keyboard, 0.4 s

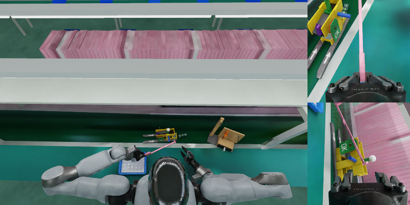R 197 1215 403, -51 24 82, 12 -93 35, 51. L -87 1249 374, 53 82 22, 37 1 -93, 12. Camera 1383, -1 82 57, 100 2 0

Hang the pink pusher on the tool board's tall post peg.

R> a2 f2 s2 i7 q4 l3 L> d46 r5 s1 i1 q4 l1 x12
